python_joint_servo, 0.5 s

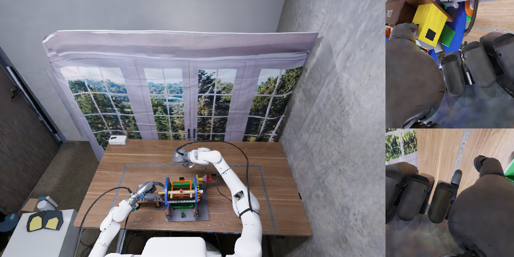R joints -2 -20 -43 -78 -68 49 33, 636 38 212, 46 -19 -87, -54 -83 -11, 26, tips -72 -143 226, -69 -178 227, -35 -148 128, -15 -150 123, 1 -156 117. L joints 75 39 -3 -110 9 -17 -19, 455 141 166, 1 -77 -63, 100 2 -1, 28, tips -57 152 220, -57 189 220, -27 155 120, -5 155 118, 13 161 109. Camera -129 -55 1312, 70 1 -71, 1 -100 -1
right.servo_j([-0.031, -0.357, -0.754, -1.369, -1.186, 0.852, 0.575])
right.gripper.move(0.026)
right.move_thumb(-0.072, -0.143, 0.226)
right.move_index(-0.069, -0.178, 0.227)
right.move_middle(-0.035, -0.148, 0.128)
right.move_ring(-0.015, -0.150, 0.123)
right.move_little(0.001, -0.156, 0.117)
left.servo_j([1.316, 0.684, -0.046, -1.924, 0.158, -0.289, -0.334])
left.gripper.move(0.028)
left.move_thumb(-0.057, 0.152, 0.220)
left.move_index(-0.057, 0.189, 0.220)
left.move_middle(-0.027, 0.155, 0.120)
left.move_ring(-0.005, 0.155, 0.118)
left.move_little(0.013, 0.161, 0.109)

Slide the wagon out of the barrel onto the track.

right.gripper.move(0.028)
right.move_index(-0.069, -0.177, 0.227)
left.servo_j([1.324, 0.697, -0.071, -1.905, 0.137, -0.315, -0.344])
left.gripper.move(0.022)
left.move_thumb(-0.058, 0.151, 0.220)
